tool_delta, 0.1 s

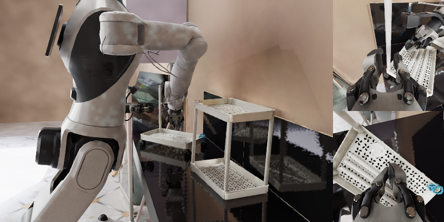R 42 359 1457, 0 84 54, 100 0 2, 0. L -83 278 1559, 100 0 -6, -6 -1 -100, 21. Camera 448, 0 19 98, 100 0 0

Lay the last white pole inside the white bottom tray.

R494501510 L500501512500500500517
